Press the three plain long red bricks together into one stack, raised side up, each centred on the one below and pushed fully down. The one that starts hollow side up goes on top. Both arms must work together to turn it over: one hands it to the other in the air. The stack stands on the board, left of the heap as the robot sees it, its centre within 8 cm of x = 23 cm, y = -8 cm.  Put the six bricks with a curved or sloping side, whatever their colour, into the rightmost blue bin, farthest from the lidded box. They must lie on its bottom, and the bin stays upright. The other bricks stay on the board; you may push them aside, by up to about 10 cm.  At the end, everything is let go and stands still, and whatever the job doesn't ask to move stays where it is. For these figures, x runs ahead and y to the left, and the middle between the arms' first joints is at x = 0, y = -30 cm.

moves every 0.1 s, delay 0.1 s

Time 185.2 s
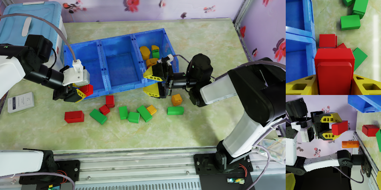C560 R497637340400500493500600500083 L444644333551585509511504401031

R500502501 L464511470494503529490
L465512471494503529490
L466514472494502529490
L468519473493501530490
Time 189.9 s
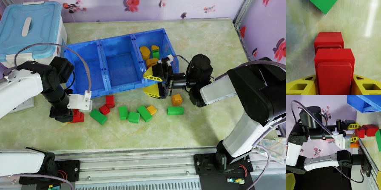C560 R497637340400500493500600499083 L429665322499600498509498400031

L503507506
L502506505
L501503504
L501502503
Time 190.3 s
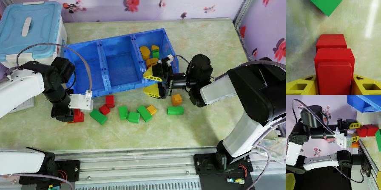C560 R497637340400500493500600499083 L429666323500600499509499400031

L501502502
L500502501
hold
hold
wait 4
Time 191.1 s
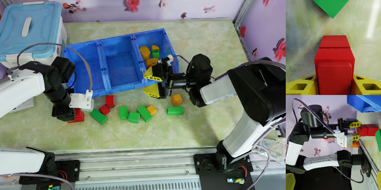C560 R497637340400500493500600499083 L429666324500600499509500400031

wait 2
L500503499
L500506500
L500508500
L500508500
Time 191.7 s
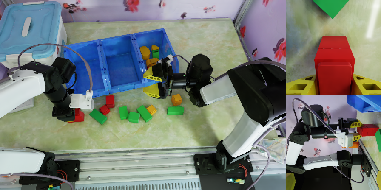C560 R497637340400500493500600499083 L429667324500600499510499400031

L500509499
L499511498
L499513498
L499515498
L499515498
L499514499
L499513500
L499513500
L499513499
L499513500
L499508499
L499503500
L499500498
L499496498
L499493498
L499491500
L499491500
L499491500
L499491500
L499491500
L499491500
L500493500
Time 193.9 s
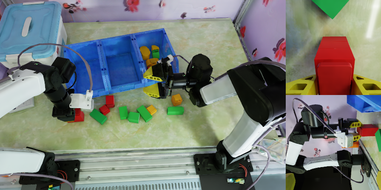C560 R497637340400500493500600499083 L430666324500600499510499400031

L499496499
L499498499
hold
hold
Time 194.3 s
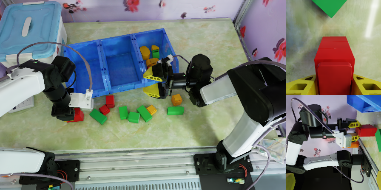C560 R497637340400500493500600499083 L429665324500600498510498400031

L500499502
hold
L500503500
L500508500
L500510500
L499512500
L500514500
L500516500
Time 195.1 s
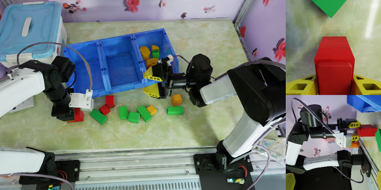C560 R497637340400500493500600499083 L429666324500600498510498400032

L500517500
L500518500
L500516501
L500515501
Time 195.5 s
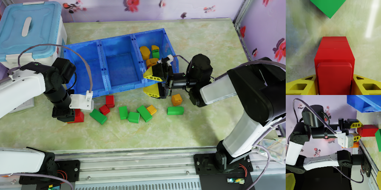C560 R497637340400500493500600499083 L429667323500600499510499400032

L499515499
L499515499
L499511499
L499506499
L499504499
L500502500
L500502501500499500531
L500502501500499500531
L500502501500499500526
L500502501
L500502501
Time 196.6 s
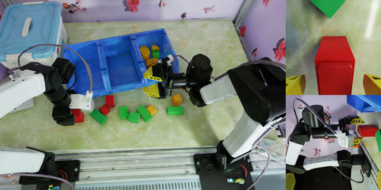C560 R497637340400500493500600499083 L429667323500600498510498400061

L500502501
L500502501
L500494501
L501486501
L501474500
L500461500
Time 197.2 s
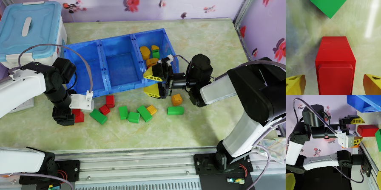C560 R497637340400500493500600499083 L429666324500600498510499400061

L499456498
L498456493
L497463489
L496468488
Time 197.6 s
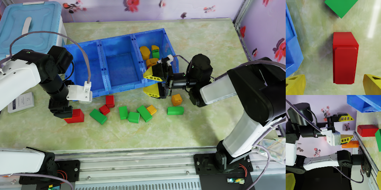C560 R497637340400500493500600499083 L430654327500600501510501400061

L496478488
L497484489
L498489490
L498490493
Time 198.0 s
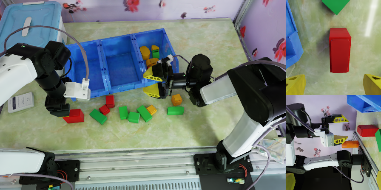C560 R497637340400500493500600499083 L430651325500600499510499400061

L498490494
L499490495
L499491496
L499494498
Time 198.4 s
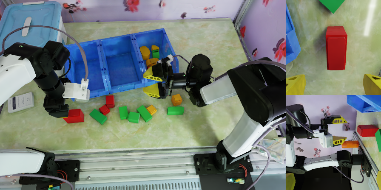C560 R497637340400500493500600499083 L430649324500600499510499400061

L499498498
hold
hold
hold
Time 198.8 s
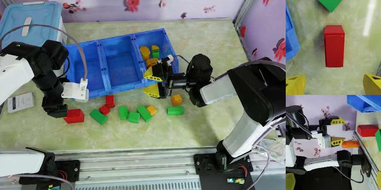C560 R497637340400500493500600499083 L429649324500600498510498401061

hold
hold
hold
hold
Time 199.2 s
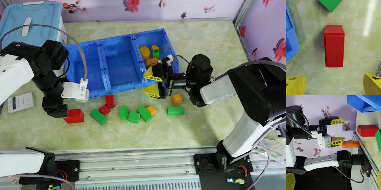C560 R497637340400500493500600499083 L429649324500600498510498401061

hold
hold
hold
hold
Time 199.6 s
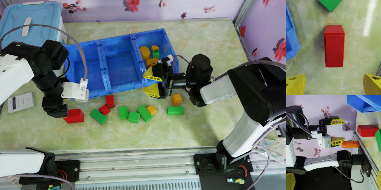C560 R497637340400500493500600499083 L429649324500600498510498401061

hold
hold
hold
hold
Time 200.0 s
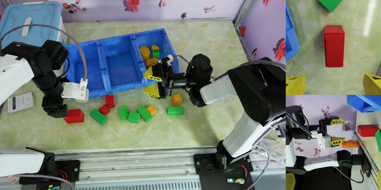C560 R497637340400500493500600499083 L429649324500600498510498401061

done
